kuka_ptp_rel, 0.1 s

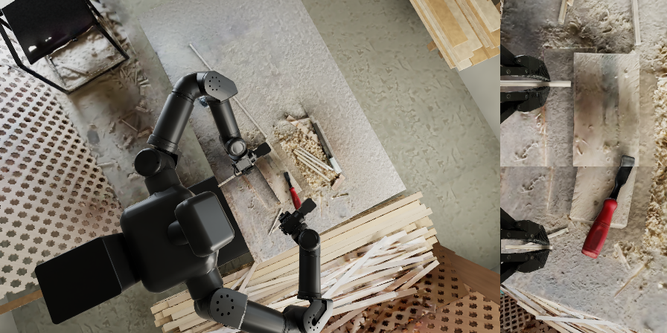R joints -63 -46 86 -104 -140 46 -70, 331 -145 59, 0 0 -100, 30 -95 0, 8. L joints 80 136 38 -128 156 -11 51, 266 157 38, 0 0 -100, 15 -99 0, 10. Camera 211 -18 1404, 6 13 -99, 91 -42 0

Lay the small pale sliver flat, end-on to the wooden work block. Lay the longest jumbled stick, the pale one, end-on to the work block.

R: GRIP(0.0)
L: PTP_REL {A1 0.44, A2 0.24, A3 0.03, A4 0.51, A5 -0.05, A6 -0.05, A7 -0.24}
L: GRIP(0.0)
